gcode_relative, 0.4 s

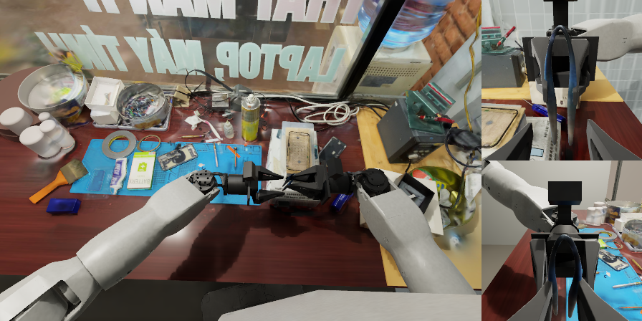R 385 -135 232, 24 97 -1, 97 -24 0, 20. L 392 -112 202, -24 -97 0, -97 24 0, 47. Base. Head -12 62. Camera 170 47 818, 46 -10 -88, -21 -98 0

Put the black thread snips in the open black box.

T1 G91 G1 X-4.8 Y-12.8 Z0.4 A-0.1 B0.2 C0.4 S0.0
T2 G91 G1 X0.5 Y4.4 Z0.3 A-0.2 B0.1 C0.5 S47.7
